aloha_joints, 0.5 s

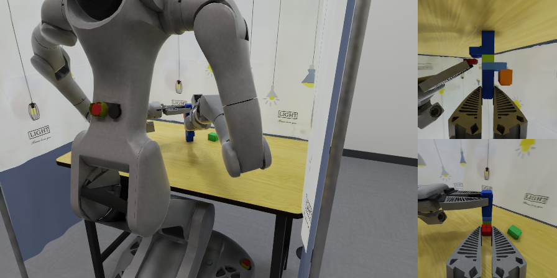R joints -78 -19 -31 -127 14 -49 -3, 497 84 91, 69 52 -49, 60 -80 -1, 29. L joints 17 63 115 -79 103 60 26, 541 129 158, 59 -80 -1, 80 59 -1, 32. Camera -604 -440 529, 86 35 -38, 37 -93 0
[0.300, 1.102, 2.015, -1.381, 1.800, 1.040, 0.450, 0.27, -1.369, -0.329, -0.544, -2.220, 0.251, -0.854, -0.053, 0.24]

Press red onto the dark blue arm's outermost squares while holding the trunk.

[0.300, 1.102, 2.015, -1.381, 1.801, 1.040, 0.450, 0.00, -1.372, -0.337, -0.543, -2.202, 0.253, -0.832, -0.046, 0.00]
